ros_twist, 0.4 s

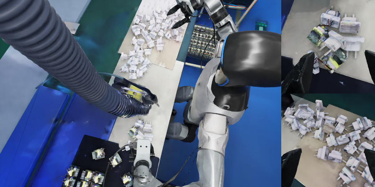R 224 -354 173, 69 41 -59, 46 -88 -7, 82. L 188 240 87, 21 -61 -77, -96 -26 -6, 62. Camera 194 236 758, 10 -30 -95, -95 -30 0

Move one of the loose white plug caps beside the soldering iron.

right_twist: {linear: {x: 0.000, y: 0.000, z: 0.000}, angular: {x: 0.00, y: 0.00, z: 0.00}}
right_gripper: {position: 0.082}
left_twist: {linear: {x: -0.022, y: -0.035, z: -0.017}, angular: {x: -0.02, y: 0.04, z: -0.16}}
left_gripper: {position: 0.063}
